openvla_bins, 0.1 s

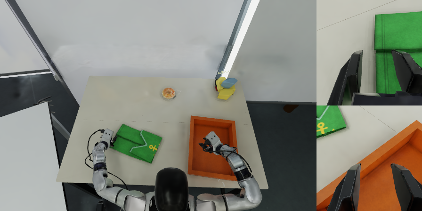R 238 194 1010, -56 -17 81, 73 -56 38, 36. L -278 185 1155, 25 -34 91, 91 40 -11, 35. Camera 1122, 0 -55 -84

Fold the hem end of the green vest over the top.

128 128 128 128 128 128 112 128 130 131 128 128 131 112
